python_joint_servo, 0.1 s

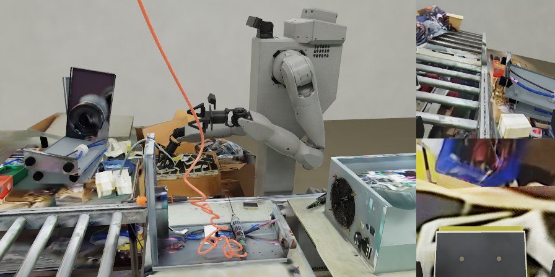R joints -4 -12 -8 74 21 -37 39, 603 -358 -8, 54 18 -82, 33 -94 0, 89. L joints -21 -6 8 -144 14 34 2, 463 245 463, 100 -2 1, -2 -97 26, 89. Camera 557 1731 914, -11 -93 -34, -99 11 0
right.servo_j([-0.078, -0.209, -0.142, 1.298, 0.367, -0.651, 0.686])
right.gripper.move(0.089)
left.servo_j([-0.360, -0.100, 0.136, -2.507, 0.250, 0.590, 0.031])
left.gripper.move(0.089)

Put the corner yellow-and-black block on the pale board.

right.servo_j([-0.089, -0.201, -0.135, 1.274, 0.365, -0.631, 0.678])
